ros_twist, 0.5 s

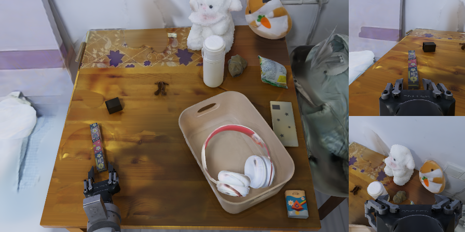R 665 -216 333, 56 9 -83, 16 -99 -1, 102. L 520 352 18, 91 -2 -42, -2 -100 0, 46. Camera 65 199 878, 53 -10 -84, -29 -95 -8

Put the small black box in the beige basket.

right_twist: {linear: {x: 0.000, y: 0.000, z: 0.000}, angular: {x: 0.00, y: 0.00, z: 0.00}}
right_gripper: {position: 0.102}
left_twist: {linear: {x: 0.108, y: -0.051, z: 0.119}, angular: {x: 0.00, y: 0.55, z: 0.09}}
left_gripper: {position: 0.060}
